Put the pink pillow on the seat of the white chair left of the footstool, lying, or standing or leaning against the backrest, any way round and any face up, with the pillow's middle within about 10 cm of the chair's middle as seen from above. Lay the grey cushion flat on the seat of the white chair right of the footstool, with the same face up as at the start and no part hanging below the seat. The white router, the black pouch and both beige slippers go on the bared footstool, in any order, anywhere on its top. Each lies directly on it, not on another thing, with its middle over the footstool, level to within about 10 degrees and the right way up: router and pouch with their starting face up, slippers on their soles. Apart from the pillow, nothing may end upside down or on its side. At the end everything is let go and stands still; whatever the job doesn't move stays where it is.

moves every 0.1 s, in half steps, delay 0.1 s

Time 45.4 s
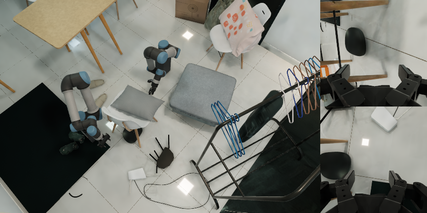C563 R375999413528596492450508414060 L467999567465572440537569562085

R522636510490428477500 L465636429518506489500
R522640519492428477500 L462632421515504491500
R522644533497430474500 L457620418511504494500
R521646541497432474500 L458610420510502496500
R521648553501436473500 L462590432506502497500
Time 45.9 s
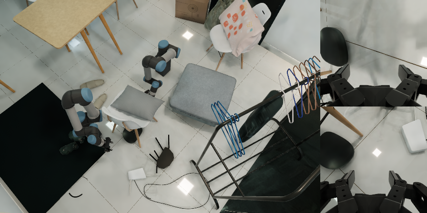C563 R380999416546588508506506400060 L459999550469581451544559568085

R523646559505438473500 L470576442
R522642567510440474500 L479554463504500497500
R522640569510442474500 L487542474
R520634570508446476500 L494524491
R520630566510448478500 L500514498
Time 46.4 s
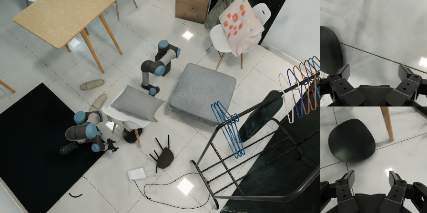C563 R385999430553577536552504415060 L452999539469583453545556569085

R516606556509456482500 L503506504
R512590547507464484500 L502506502
R508560533504476489500 L502506502
R506544523503484491500 L502506502
R504520511501492496500 L502504502
